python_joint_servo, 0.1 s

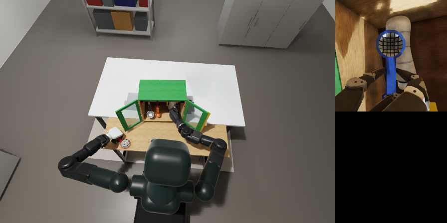R joints -61 -31 67 -6 -106 -1 34, 566 -43 164, 96 -7 -28, 11 99 13, 17, tips 21 74 203, 16 113 201, 3 69 135, -20 76 137, -43 84 138. L joints -21 76 -45 -13 27 -4 -15, 335 360 15, -10 -16 -98, 89 -46 -1, 16, tips 7 92 184, 9 131 179, 20 97 133, 42 104 129, 65 111 125. Camera -82 -16 1277, 49 2 -87, 9 -100 2
right.servo_j([-1.058, -0.540, 1.178, -0.102, -1.842, -0.015, 0.587])
right.gripper.move(0.017)
right.move_thumb(0.021, 0.074, 0.203)
right.move_index(0.016, 0.113, 0.201)
right.move_middle(0.003, 0.069, 0.135)
right.move_ring(-0.020, 0.076, 0.137)
right.move_little(-0.043, 0.084, 0.138)
left.servo_j([-0.360, 1.329, -0.784, -0.222, 0.465, -0.078, -0.264])
left.gripper.move(0.016)
left.move_thumb(0.007, 0.092, 0.184)
left.move_index(0.009, 0.131, 0.179)
left.move_middle(0.020, 0.097, 0.133)
left.move_ring(0.042, 0.104, 0.129)
left.move_little(0.065, 0.111, 0.125)

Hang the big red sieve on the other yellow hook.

right.servo_j([-1.058, -0.539, 1.178, -0.102, -1.843, -0.012, 0.587])
right.gripper.move(0.000)
left.servo_j([-0.364, 1.352, -0.771, -0.246, 0.447, -0.075, -0.270])
left.gripper.move(0.000)
